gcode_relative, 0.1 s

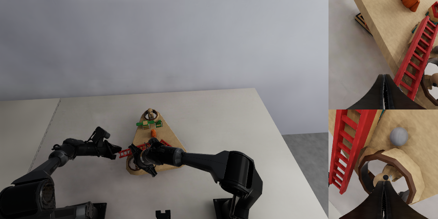R 194 94 139, 24 44 -87, -64 -60 -48, 0. L 261 192 141, 29 -65 -70, -65 -68 35, 0. Camera -96 -35 887, 62 0 -79, -3 -100 -3

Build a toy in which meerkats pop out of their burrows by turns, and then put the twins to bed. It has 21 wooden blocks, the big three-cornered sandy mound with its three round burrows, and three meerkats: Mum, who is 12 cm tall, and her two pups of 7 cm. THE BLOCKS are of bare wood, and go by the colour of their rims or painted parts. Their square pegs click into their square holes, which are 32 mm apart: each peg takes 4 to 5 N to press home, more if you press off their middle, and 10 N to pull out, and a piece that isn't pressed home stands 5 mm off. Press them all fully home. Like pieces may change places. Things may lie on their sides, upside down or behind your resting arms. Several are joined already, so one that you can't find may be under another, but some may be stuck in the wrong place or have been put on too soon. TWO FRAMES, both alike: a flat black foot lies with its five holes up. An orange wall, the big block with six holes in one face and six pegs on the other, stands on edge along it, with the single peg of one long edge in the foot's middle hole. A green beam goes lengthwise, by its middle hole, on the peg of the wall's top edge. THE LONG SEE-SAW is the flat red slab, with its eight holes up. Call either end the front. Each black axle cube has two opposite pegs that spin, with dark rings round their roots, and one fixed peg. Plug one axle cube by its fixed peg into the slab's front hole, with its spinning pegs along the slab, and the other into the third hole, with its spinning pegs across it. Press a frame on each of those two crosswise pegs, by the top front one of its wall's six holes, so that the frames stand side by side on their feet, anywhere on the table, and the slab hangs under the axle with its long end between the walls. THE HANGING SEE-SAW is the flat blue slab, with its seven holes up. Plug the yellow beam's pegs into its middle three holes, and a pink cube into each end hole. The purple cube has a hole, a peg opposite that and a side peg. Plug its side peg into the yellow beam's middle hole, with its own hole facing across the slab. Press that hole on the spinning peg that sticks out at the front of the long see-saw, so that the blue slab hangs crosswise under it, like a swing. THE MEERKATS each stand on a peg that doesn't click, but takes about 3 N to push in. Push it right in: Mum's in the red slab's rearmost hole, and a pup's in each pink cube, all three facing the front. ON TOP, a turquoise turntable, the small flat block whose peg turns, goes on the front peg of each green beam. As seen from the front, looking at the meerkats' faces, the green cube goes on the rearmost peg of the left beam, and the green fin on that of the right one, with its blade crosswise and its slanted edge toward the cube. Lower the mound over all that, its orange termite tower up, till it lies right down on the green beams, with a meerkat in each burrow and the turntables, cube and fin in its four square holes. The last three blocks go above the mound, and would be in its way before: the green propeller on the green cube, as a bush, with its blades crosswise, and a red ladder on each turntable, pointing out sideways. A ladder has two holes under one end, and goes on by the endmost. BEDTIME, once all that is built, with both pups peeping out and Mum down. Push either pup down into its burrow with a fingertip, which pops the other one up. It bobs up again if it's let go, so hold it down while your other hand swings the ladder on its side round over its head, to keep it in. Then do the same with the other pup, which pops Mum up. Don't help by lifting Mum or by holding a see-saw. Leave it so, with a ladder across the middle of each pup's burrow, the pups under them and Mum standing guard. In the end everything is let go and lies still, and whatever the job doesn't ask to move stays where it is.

T1 G91 G1 X-0.8 Y0.6 Z-2.9
